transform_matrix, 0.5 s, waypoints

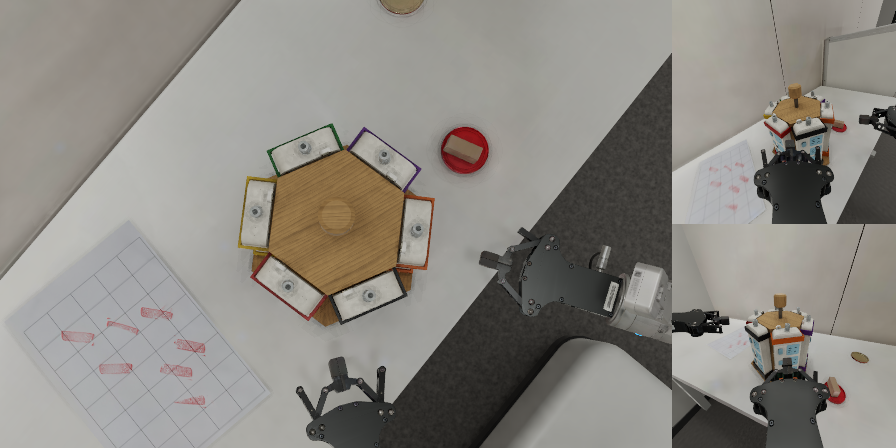R 543 -97 178, 92 38 -11, 38 -92 3, 0. L 598 94 210, 80 -57 -19, -60 -79 -12, 0. Camera 650 35 951, 6 -7 -100, -77 -64 0
right matrix: 0.087 0.383 0.920 0.543 0.073 -0.923 0.378 -0.097 0.994 0.034 -0.108 0.178; gripper: 0.000
left matrix: 0.078 -0.600 0.796 0.598 -0.211 -0.791 -0.575 0.094 0.974 -0.123 -0.188 0.210; gripper: 0.000

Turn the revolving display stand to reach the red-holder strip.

right matrix: 0.184 0.410 0.893 0.544 0.097 -0.912 0.398 -0.070 0.978 0.014 -0.208 0.129
left matrix: 0.181 -0.662 0.727 0.608 -0.223 -0.748 -0.625 0.099 0.958 -0.049 -0.283 0.190
